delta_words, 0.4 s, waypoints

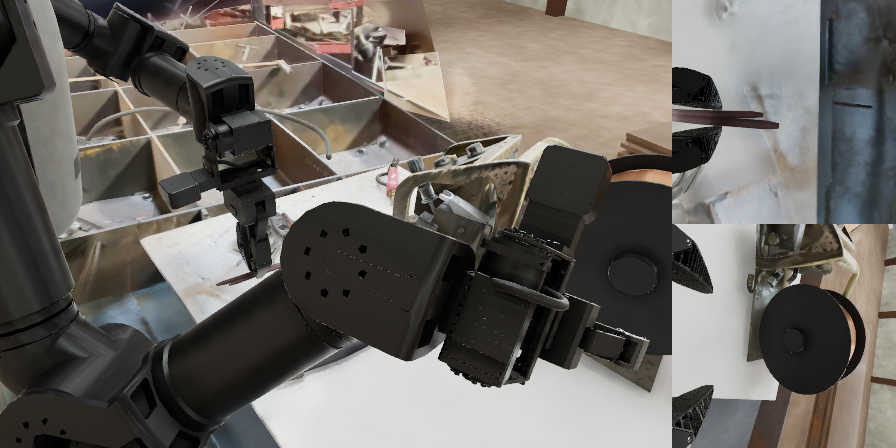R 240 392 455, 54 57 62, 77 -3 -64, 92. L -135 580 807, 1 100 3, -55 -2 83, 17. Camera 641, 0 52 86, 100 0 0

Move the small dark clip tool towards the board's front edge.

L left 6 down 23 near 18 tipnear 1 cw 2 close 17
